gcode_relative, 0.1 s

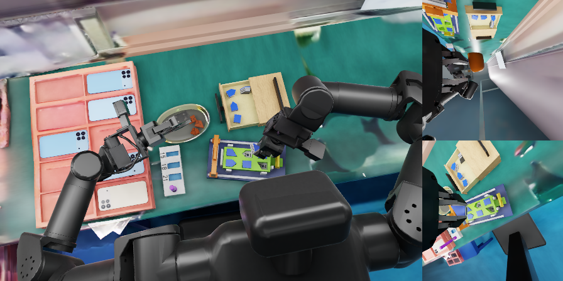R 275 -64 177, -3 26 -96, -86 48 16, 25. L 366 151 305, 32 -95 7, -16 2 99, 36. Camera 65 122 1175, 25 -4 -97, -14 -99 0

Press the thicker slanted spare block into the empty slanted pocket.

T1 G91 G1 X-7.5 Y-7.7 Z-14.8 A-5.8 B0.4 C4.2 S12.1
T2 G91 G1 X0.0 Y0.0 Z0.0 A0.0 B0.0 C0.0 S37.1
